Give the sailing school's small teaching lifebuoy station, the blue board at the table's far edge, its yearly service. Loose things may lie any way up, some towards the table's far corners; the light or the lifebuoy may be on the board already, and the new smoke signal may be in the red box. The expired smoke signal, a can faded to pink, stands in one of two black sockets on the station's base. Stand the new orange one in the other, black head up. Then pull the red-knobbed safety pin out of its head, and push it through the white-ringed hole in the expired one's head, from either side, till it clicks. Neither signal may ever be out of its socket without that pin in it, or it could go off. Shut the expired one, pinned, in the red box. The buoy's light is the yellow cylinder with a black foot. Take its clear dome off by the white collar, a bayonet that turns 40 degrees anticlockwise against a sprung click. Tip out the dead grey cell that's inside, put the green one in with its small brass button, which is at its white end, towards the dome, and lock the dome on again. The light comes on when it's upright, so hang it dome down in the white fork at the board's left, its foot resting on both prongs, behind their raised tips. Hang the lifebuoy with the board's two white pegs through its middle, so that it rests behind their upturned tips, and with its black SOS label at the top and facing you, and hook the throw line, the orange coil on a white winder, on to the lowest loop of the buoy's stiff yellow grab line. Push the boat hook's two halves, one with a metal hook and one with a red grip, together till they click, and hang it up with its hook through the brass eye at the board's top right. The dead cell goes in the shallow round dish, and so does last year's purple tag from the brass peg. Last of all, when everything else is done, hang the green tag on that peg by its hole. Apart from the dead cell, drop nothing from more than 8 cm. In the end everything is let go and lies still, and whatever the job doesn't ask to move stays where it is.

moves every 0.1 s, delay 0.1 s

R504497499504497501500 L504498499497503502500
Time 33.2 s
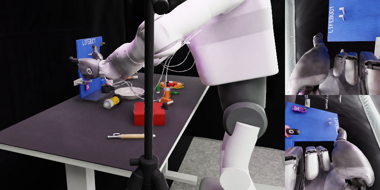C517 R461555599430496428562447443094e575511642 L435543549473476593414549487095e512515453

R507494498507494502500 L508496497494506505500
R508494499508493503500 L509495496493507506500
R509494498508492503500 L509496497493507506500e505497488
R508493498508493503500 L508496497493507506500e506500489
R508493498508493503500e509497505 L509497496493507505500
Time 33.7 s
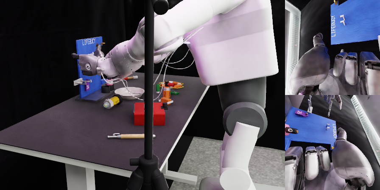C517 R466552598440504420572459444094e577507644 L440541548487486598408538494095e513511449

R509493498509492502500e510497505 L509495496493507506500
R511494498510492502500 L509495496493507506500
R513490497513489504500 L509496496494507506500
R516488497516486505500 L509496496494507506500e504496491
R520485496519484506500 L510495497493507506500e504495490
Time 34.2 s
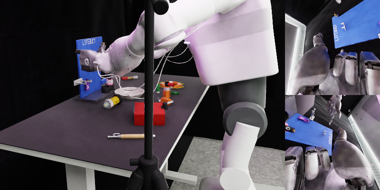C517 R473547596457521412585476453094e581501648 L445538546502498600404527503095e514506444

R523483495522482507500 L511496496492507506500
R524482496523481507500 L514493495489510509500
R524483496523482507500 L518492494487512511500
R524483495523482507500 L522490492485515513500
R524483495524482507500 L525490491482517515500
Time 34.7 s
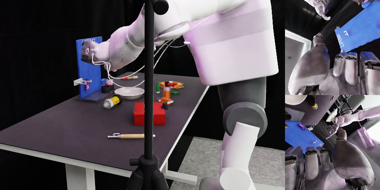C517 R486538593483555418598503482094e588490652 L455535544522523595403511520095e516499437

R524482495524482507500 L526489491481517517500
R524482495524482507500 L527488491481517517500
R524484495524482507500 L528488490480517517500
R524484495523483506500 L528488490480517517500
R520486496519486506500 L527488490480517517500
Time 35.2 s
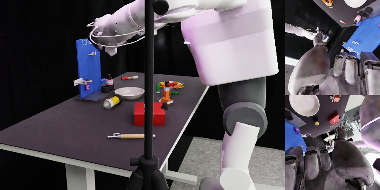C517 R500530589498586449597515521094e593481653 L471528539536565567414495551095e519488431

R517488496516487505500 L528489491480517518500
R513491497512490503500 L528489491481516517500
R509493498509493503500 L527489491482515517500
R505496498505497502500 L523491492484513515500
R501498499 L519492493487511512500
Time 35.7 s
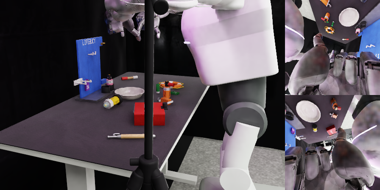C517 R506526588499595468591515539094e596478653 L487524535525592529436494577095e522481428

L514494495490509509500
L510495496493506506500
L505497498497503503500
hold
hold
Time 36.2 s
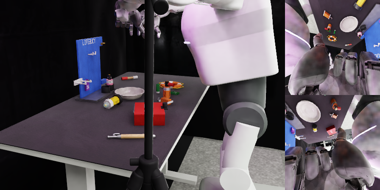C517 R506525588499595468591515539094e596478653 L491522533518597516444497583095e522479428

hold
R497503498495503495460
R493505496490506491460
R490508493485509487475
R488509492481511483491
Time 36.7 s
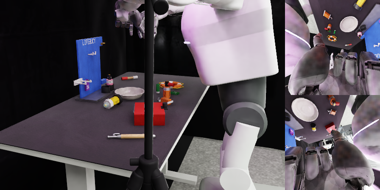C517 R504527586507589454595508529047e592479653 L491522533518597516444497583095e522479428

R487510491480511481500
R486511490480511481500
R486511490479512481500
R486511491479512480500
R485511491479511480500
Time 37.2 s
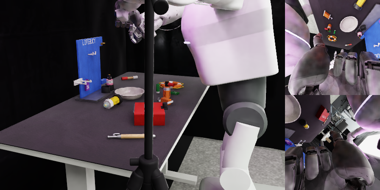C517 R496532582520557421597479509042e582484651 L491522533518597516444497583095e522479428

R485511491479512481500
R485512491479512480500
R485512491479511480500
R485512491479511480500
R485513491479511480500
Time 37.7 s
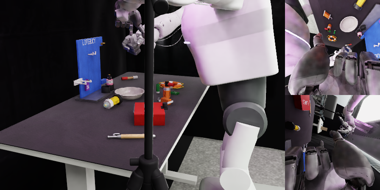C517 R487538578513513402584446504042e575493647 L491522533518597516444497583095e522479428

R485513490480511480500
R484513490479511480500
R484513491479511480500
R485513490479510479500
R484513490478510480500
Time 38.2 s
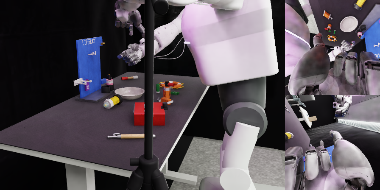C517 R478545573488472405559421516042e570503642 L491522533518597516444497583095e522479428

R484513490478510480500
R483513491478510480500
R483512491479510481500
R483513491478510481500
R483513492477510480500
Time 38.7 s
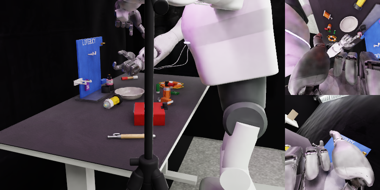C517 R468551569455446429534416543042e566514635 L491522533518597516444497583095e522479428

R483514491477510480500
R482514492478510481500
R483516492478510482500
R484517492477510482500
R484518492477510481500
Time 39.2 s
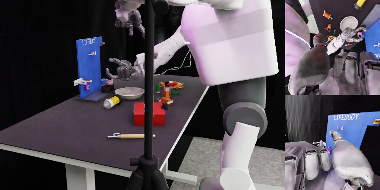C517 R458559565424445467517433572042e564524626 L491522533518597516444497583095e522479428

R485518493477510482500
R487520493476511482500
R488521492477511482500
R489522491477511483500
R490523491476511483500
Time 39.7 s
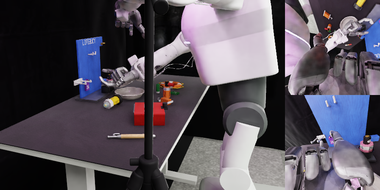C517 R451570561405469506517465592042e563533615 L491522533518597516444497583095e522479428

R492522492477511485500
R493521492478511487500
R494518494481510490500
R496515496484509492500
R492509500490506496500
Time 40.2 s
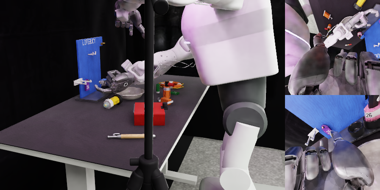C517 R447580559405498532532497595042e562538603 L491522533518597516444497583095e522479428

R487503502496502499500
R491500501
R498499499
hold
hold
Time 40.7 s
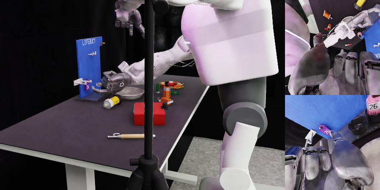C517 R443581559406500534534500594042e559537598 L491522533518597516444497583095e522479428

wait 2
R491501503
R481501507
R479499507
R480499506
R485499504
R489498501
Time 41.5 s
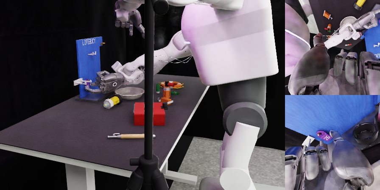C517 R434581563406500534534500594042e553534592 L491522533518597516444497583095e522479428

R494499500
R499499499
hold
hold
hold
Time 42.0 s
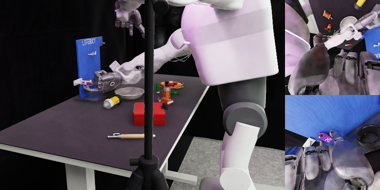C517 R432581563406500533533500594042e551532590 L491522533518597516444497583095e522479428

hold
R500500500500500499460
R500500500500500499460
R500500500500500500476
R500500500500500500476
R500500500500500500476
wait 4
R501499499
R503499499
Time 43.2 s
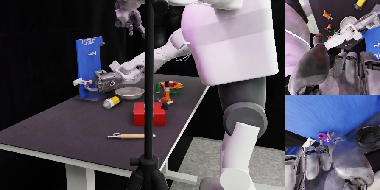C517 R432581563406500533533500594027e552532590 L491522533518597516444497583095e522479428

R502500500
R502500500
R503499500
R502499500
R502499500
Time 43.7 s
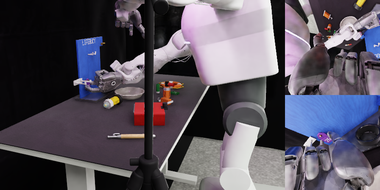C517 R434581563406501533533500594027e553533592 L491522533518597516444497583095e522479428

R503499499
R502499499
R502499500
R503498500
R502498499e499498507
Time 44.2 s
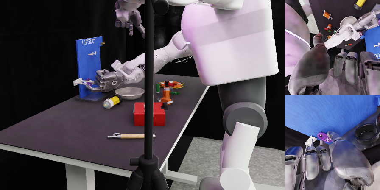C517 R435580562406501533533500594027e554534594 L491522533518597516444497583095e522479428

R502499500e499497506
R502497500
R502498500
hold
hold
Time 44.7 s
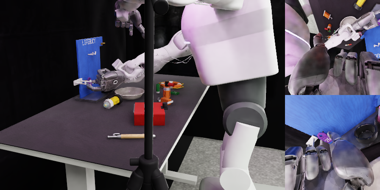C517 R436579562406500533533500594027e556534598 L491522533518597516444497583095e522479428

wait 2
R510494497
R520488493
R530496503499492494490
R536504513498485488490
R544507522498485485490
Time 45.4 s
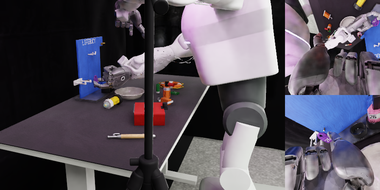C517 R449577562403510522522499598027e564535611 L491522533518597516444497583095e522479428

R551505522498484484490
R552507522499486484490
R549508523499488485490
R536512516499491488490
R525516512501494490490
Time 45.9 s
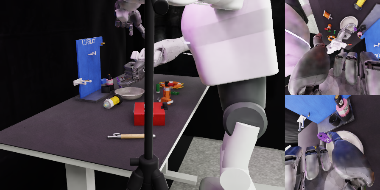C517 R474581572407537497497500600027e578530630 L491522533518597516444497583095e522479428

R513517504501496494490
R502517501
R500513499e502510492
R500511499e503509492
R500507499
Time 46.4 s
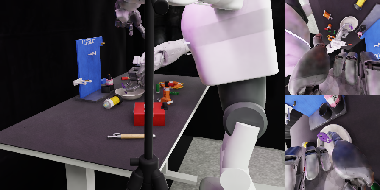C517 R477589573410542495494499600027e580530631 L491522533518597516444497583095e522479428

hold
hold
hold
R500499500500500500518 L500500500500500500460
R500500500500500500518 L500500500500500500460
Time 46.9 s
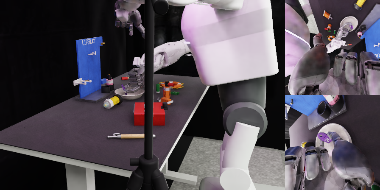C517 R477589573410542495494500600027e580531630 L491522533518597516444497583069e522479428

R500500500500500500513 L500500500500500500476
L500500500500500500491
hold
hold
hold
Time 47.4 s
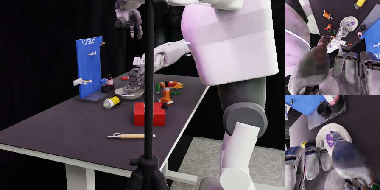C517 R477589573410542495494499600039e581531631 L491522533518597516444497583044e522479428

hold
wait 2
R513494501
R526488502
R522484505507498506500
R514479505513495513500
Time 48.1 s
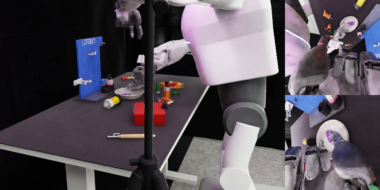C517 R484584573408538494492495600039e586528635 L491522533518597516444497583044e522479428

R504471506517493518500
R496463507520492521500
R493458507520492522500
R492456507520492522500
R492454507520492523500
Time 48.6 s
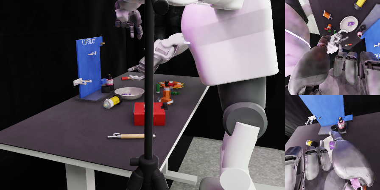C517 R483564577401503487487455589039e590521642 L491522533518597516444497583044e522479428

R493453507520493523500
R494453507520494522500
R494452507520494522500
R495453506521494523500 L505507510500502500500
R496453505521495523500 L510515520500505500500
